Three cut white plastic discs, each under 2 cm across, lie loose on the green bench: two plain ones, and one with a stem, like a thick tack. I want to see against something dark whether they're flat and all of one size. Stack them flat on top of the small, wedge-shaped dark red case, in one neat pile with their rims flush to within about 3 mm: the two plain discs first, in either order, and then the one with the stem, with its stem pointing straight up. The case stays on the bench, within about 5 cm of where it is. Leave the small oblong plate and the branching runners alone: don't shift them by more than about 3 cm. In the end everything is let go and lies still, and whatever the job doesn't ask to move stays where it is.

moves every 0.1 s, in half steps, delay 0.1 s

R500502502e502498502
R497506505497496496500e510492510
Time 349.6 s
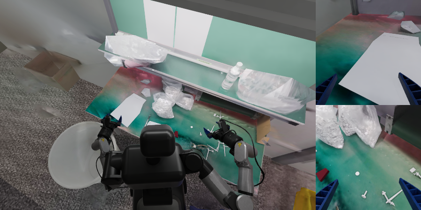C562 R586758343464559572590503543102e593719231 L402792381519529594598500481102e418783257

R493514509493490493500e522484523
R490522514488486490500e532474535
R489530518485484486500e538468546
R485536521483480485500e542462556
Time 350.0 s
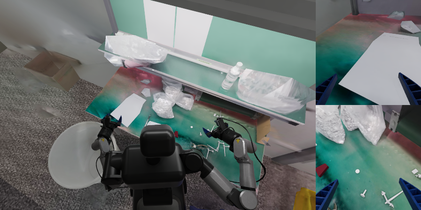C562 R585762346462567564586499551102e598715238 L402792381519529594598500481102e418783257

R482542523483476483500e544456570
R480546526480472479500e542452582
R478552524480470477500e540452593
R477554522480468475500e534452602
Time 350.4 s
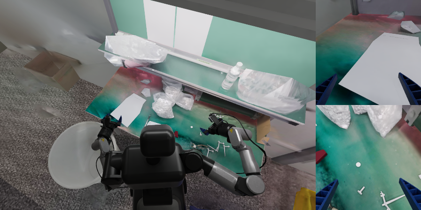C562 R581771351462579548574495567102e606706254 L402792381519529594598500481102e418783257

R475558520479468473500e525452609
R473558521479466473500e516456617
R472560517479464473500e505460623
R474560517481462471500e495464625
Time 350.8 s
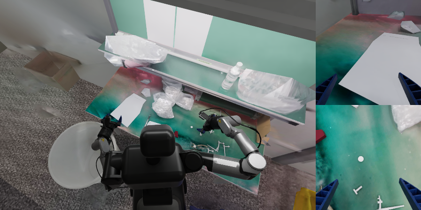C562 R576781355468590530557493582102e610698273 L402792381519529594598500481102e418783257

R474560515483462470500e484470622
R473558511483464472500e475478616
R471556509486466476500e468484609
R473552507486466478500e462488600
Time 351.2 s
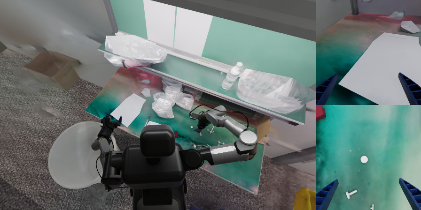C562 R570794358483598510530495595102e605692299 L402792381519529594598500481102e418783257

R479544508490468477500e459490590
R479538510493470481500e458496578
R480534503493476485500e462500563
R487528504494480487500e466502550
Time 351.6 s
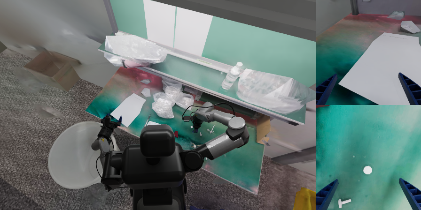C562 R566802359496600502509498600102e598691314 L402792381519529594598500481102e418783257

R490522502494486491500e474502537
R496512501497492494500e485502521
R500506498e495500507
hold
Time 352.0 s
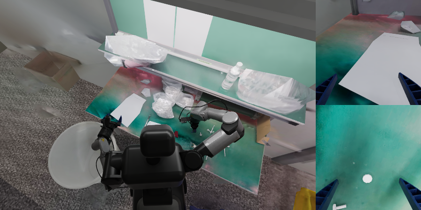C562 R564804360500600500502500600102e594691320 L402792381519529594598500481102e418783257

hold
hold
hold
R500502500500500500460
R500504498500500500460
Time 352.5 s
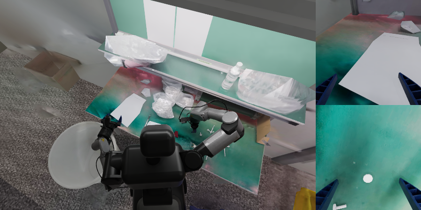C562 R564805360500600500502500600090e594691320 L402792381519529594598500481102e418783257

R502508498500500500460
R501508496500500500460
R499508496500500500472
R500508498500500500487
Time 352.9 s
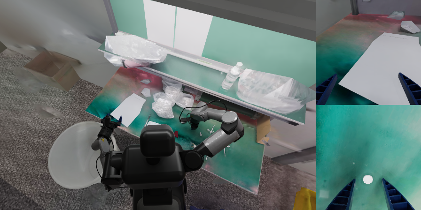C562 R564806359500600500502500600033e594692321 L402792381519529594598500481102e418783257

R500508498
R500508498
R500508498
R502508498
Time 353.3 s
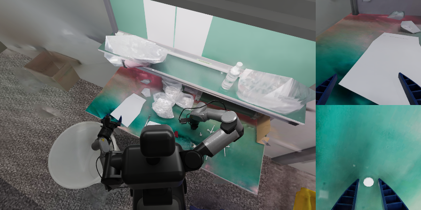C562 R564807359500600500502500600031e594692321 L402792381519529594598500481102e418783257

R502508500
R502506500
R502504500
hold
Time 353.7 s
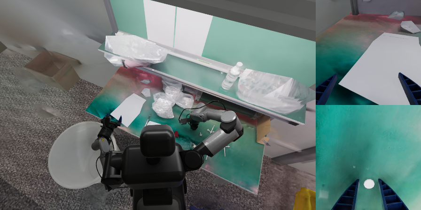C562 R564808359500600500502500600031e594693322 L402792381519529594598500481102e418783257

hold
hold
R500502500500500500480
R500502500500500500480
R500502500500500500487
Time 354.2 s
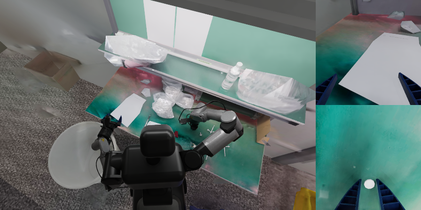C562 R564808359500600500502500600017e594693322 L402792381519529594598500481102e418783257

R502502500500500500495
R502502500500500500495
R502502500500500500495
R502482500500500500505
R502462500
R481446493
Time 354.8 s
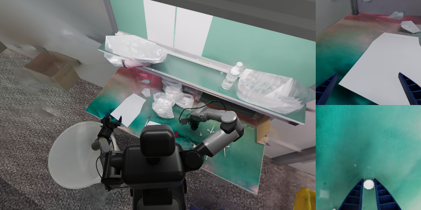C562 R565805358501600499502501600016e594691321 L402792381519529594598500481102e418783257

R458442489
R435440477
R424440470
R448464482
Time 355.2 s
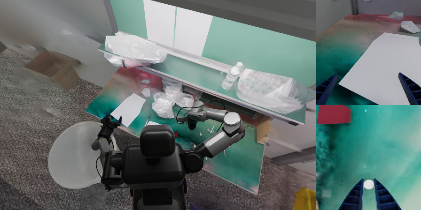C562 R556796354501600499503501600016e594688318 L402792381519529594598500481102e418783257

R481486497
hold
hold
R487504498500496500500e491500510
R456518489502484498500e471500533
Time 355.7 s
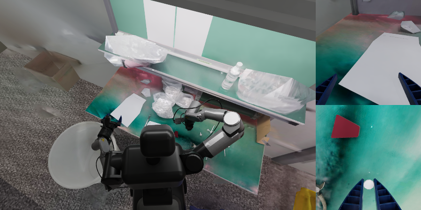C562 R551793353501600500501500600016e590686321 L402792381519529594598500481102e418783257

R416534474502472498500e445504560
R392542451498464500500e429512573
R397540440496464503500e430516565
R428528447496476503500e450514543
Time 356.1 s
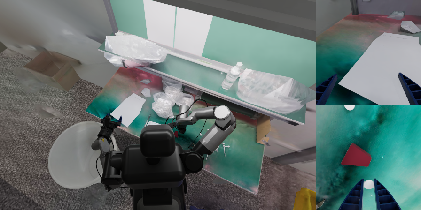C562 R533800346501600501480499598017e582687330 L402792381519529594598500481102e418783257

R469512473496490503500e479508518
R493504493
hold
hold
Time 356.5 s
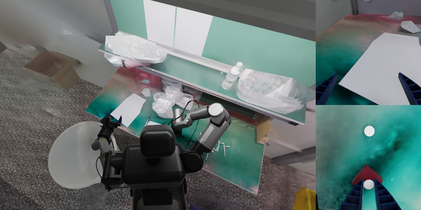C562 R529801343500600500476500597017e578688334 L402792381519529594598500481102e418783257

hold
R502502500
R504504497
R504506497
R502508498
R502508498
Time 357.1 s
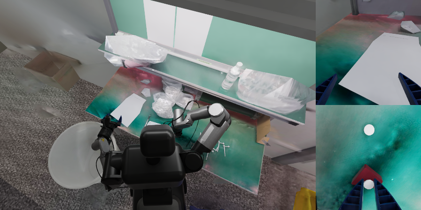C562 R530802343500600500476500597017e578689334 L402792381519529594598500481102e418783257

R502506498
R500504498
R500506498
R500508500
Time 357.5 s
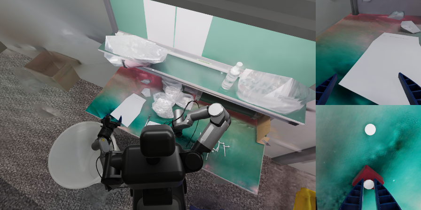C562 R530803343500600500476500597017e578689334 L402792381519529594598500481102e418783257

R500508500
R500506500
R500504498
hold
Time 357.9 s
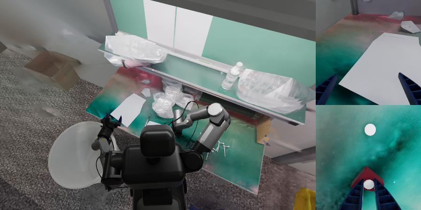C562 R530804343500600500476500597017e577690335 L402792381519529594598500481102e418783257

hold
hold
R500500500500500500515
R500500500500500500515
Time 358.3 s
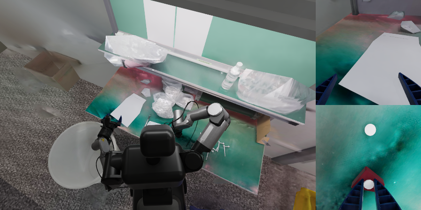C562 R530805343500600500476500597020e577690335 L402792381519529594598500481102e418783257

R500500500500500500510
hold
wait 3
R500480500
R500460500
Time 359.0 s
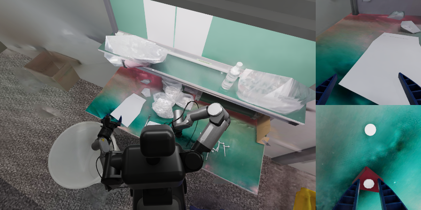C562 R530804342500600499477501597029e577689334 L402792381519529594598500481102e418783257

R480454501
R461458498
R471474499
R488490502
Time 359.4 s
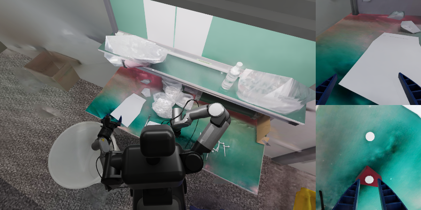C562 R526797342500600499477501597029e576686333 L402792381519529594598500481102e418783257

hold
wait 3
R484508501500490498500e484512515
R442534496501468496500e445544548
R400556483500454498500e414576567
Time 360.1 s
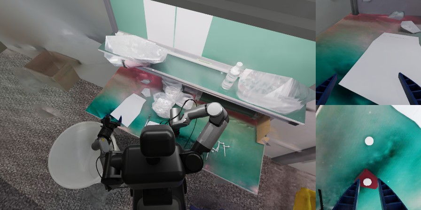C562 R522798342501600500470500595029e573688336 L402792381519529594598500481102e418783257

R401550468496462503500e426574553
R450524478497482505500e465538522
R488506492
hold
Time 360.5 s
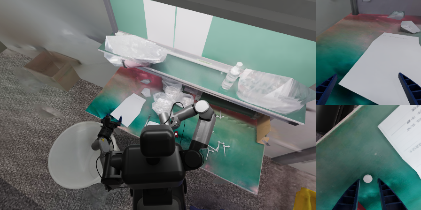C562 R508805339500600500451500587029e561698344 L402792381519529594598500481102e418783257

hold
hold
R502504500
R502506500
R502506498
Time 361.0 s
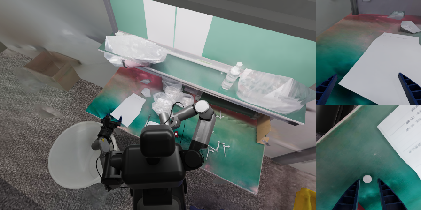C562 R508805339500600500451500587029e562698344 L402792381519529594598500481102e418783257

R502508498
R502510498
R502508498
R500508498
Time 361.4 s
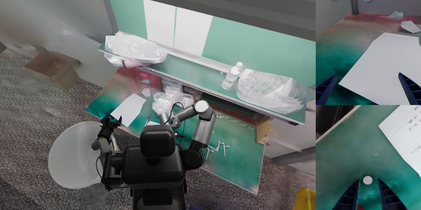C562 R509806339500600500451500587029e562699345 L402792381519529594598500481102e418783257

R500508498e505520503
R500508498e507522503
R500508498
R500508502
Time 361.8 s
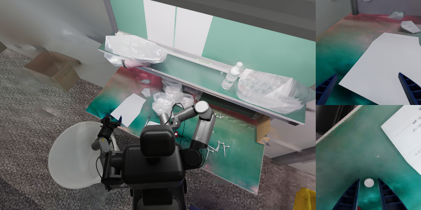C562 R509808338500600500451500587029e562701345 L402792381519529594598500481102e418783257

R500506500
R500504500
hold
hold
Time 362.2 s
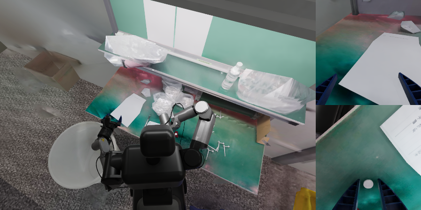C562 R509808338500600500451500587030e562702345 L402792381519529594598500481102e418783257

hold
R502504500
R502504498
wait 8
R500504498500502498480
R500504498500502498480
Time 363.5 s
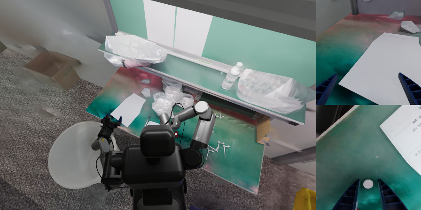C562 R509808338500600500451500587027e562702345 L402792381519529594598500481102e418783257

R500502500500500500487
R502498500
hold
R500498500500500500495
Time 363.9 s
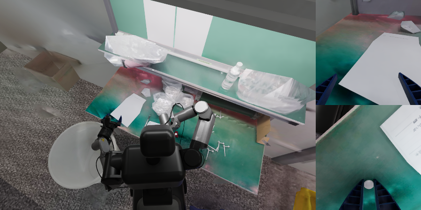C562 R509808338500600500452500588015e562702345 L402792381519529594598500481102e418783257

R500480500500498500505
R500458500
R520444509500516500500
R539442512500534502500
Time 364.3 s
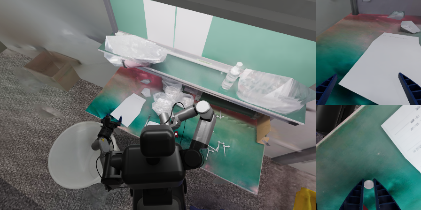C562 R510803338501600499453501588015e564699343 L402792381519529594598500481102e418783257

R564442518502540502500
R576442518502540500500
R549464512502524500500
R514486508502506500500
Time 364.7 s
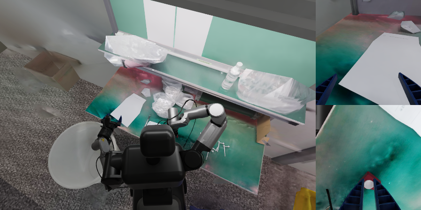C562 R523792341500600499479501598015e577692336 L402792381519529594598500481102e418783257

hold
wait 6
R517518505500514502500e515508493
R553550511500540502500e537522481
R570562504498546498500e543526478
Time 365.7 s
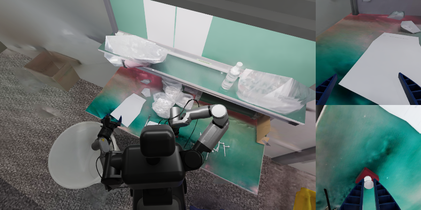C562 R526796343499600501491499600015e581693333 L402792381519529594598500481102e418783257

R544538495498526498500e524516488
R511512496498508500500
hold
hold
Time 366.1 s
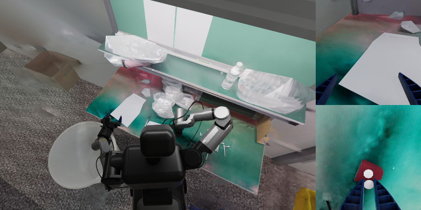C562 R532800343500600500502500600015e585695332 L402792381519529594598500481102e418783257

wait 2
R498502498
R496504499
R494504499
R494504499
